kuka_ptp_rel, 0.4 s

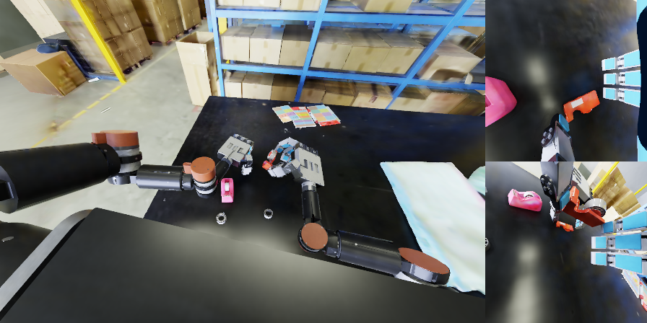R joints 135 -99 -5 70 -53 -82 -49, 532 -33 146, 16 55 -82, -90 43 12, 67, tips -99 -51 144, -129 -154 145, -84 -144 139, -56 -159 135. L joints -144 -94 -3 74 32 -66 97, 594 115 30, 3 12 -99, 95 29 6, 99, tips -102 48 144, -130 164 143, -103 183 142, -71 193 139. Torso joints 469. Base. Head 12 52. Camera 129 13 650, 61 14 -78, 21 -98 -1

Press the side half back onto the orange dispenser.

R: GRIP(65.4)
L: PTP_REL {A1 1.93, A2 -0.18, A3 -1.14, A4 -1.62, A5 2.46, A6 1.80, A7 -0.16}
L: GRIP(92.5)
L: SET_thumb({thumb_x 0.1, thumb_y 2.0, thumb_z -0.7})
L: SET_index({index_x 3.9, index_y -6.0, index_z 0.6})
L: SET_middle({middle_x 4.5, middle_y -7.5, middle_z 0.8})
L: SET_ring({ring_x 4.3, ring_y -7.9, ring_z 0.1})
